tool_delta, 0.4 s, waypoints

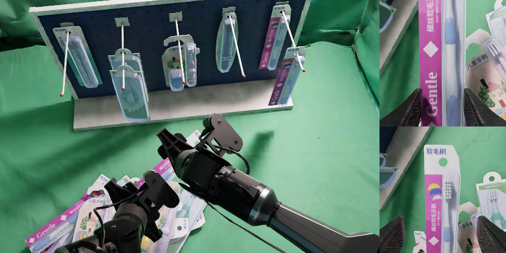R -28 700 315, -19 86 48, 64 48 -60, 68. L -120 762 263, 2 76 65, 62 50 -60, 39. Camera 908, -2 87 49, 100 2 0

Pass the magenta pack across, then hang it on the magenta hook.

R503500551500496500501 L500500500500500500489
